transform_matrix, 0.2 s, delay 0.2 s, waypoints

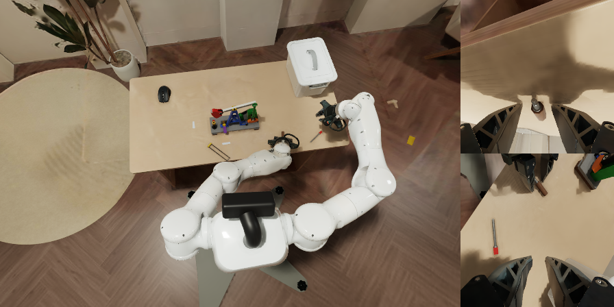R 516 -407 181, 29 26 -92, 71 58 39, 24. L 494 -262 14, 67 -24 -71, 25 96 -9, 35. Camera -32 48 1280, 33 -1 -94, -5 -100 0
right matrix: -0.637 0.715 0.289 0.516 0.771 0.581 0.262 -0.407 0.019 0.390 -0.921 0.181; gripper: 0.024
left matrix: -0.703 0.252 0.666 0.494 0.116 0.963 -0.242 -0.262 -0.702 -0.093 -0.706 0.014; gripper: 0.035

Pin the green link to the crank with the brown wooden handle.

right matrix: -0.636 0.716 0.288 0.515 0.771 0.580 0.262 -0.408 0.020 0.389 -0.921 0.181
left matrix: -0.704 0.249 0.665 0.495 0.115 0.964 -0.239 -0.262 -0.701 -0.092 -0.707 0.013; gripper: 0.000
